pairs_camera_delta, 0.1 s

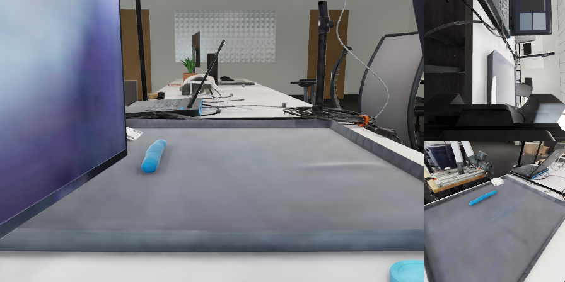R -295 -53 1036, 83 33 45, 45 -88 -18, 52. Camera 193, 0 -98 -19

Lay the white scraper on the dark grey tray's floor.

position x=+11 y=+6 z=+9 rotation rx=-0.6 ry=-1.5 rz=-0.3 grip=+1
